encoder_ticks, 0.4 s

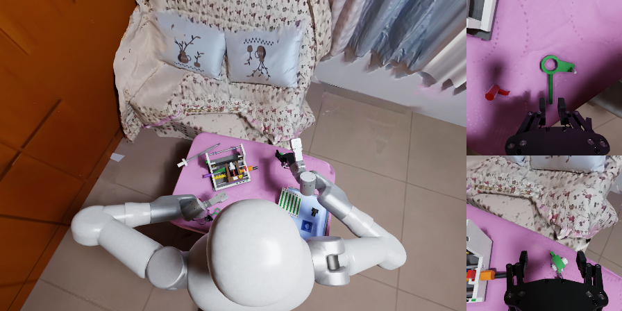R joints 9 60 -31 -125 76 29 -43, 467 -236 228, 82 10 -57, 13 -99 1, 69. L joints -83 57 127 -130 -92 46 30, 220 162 78, 8 -14 -99, -86 -51 1, 18. Camera 46 33 1262, 37 -1 -93, -7 -100 -2
2145,2736,1695,627,2916,2382,1556,69,1109,2694,3491,566,1002,2574,2393,18

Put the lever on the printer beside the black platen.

2145,2736,1695,627,2916,2382,1556,69,1116,2709,3498,556,1006,2567,2406,18
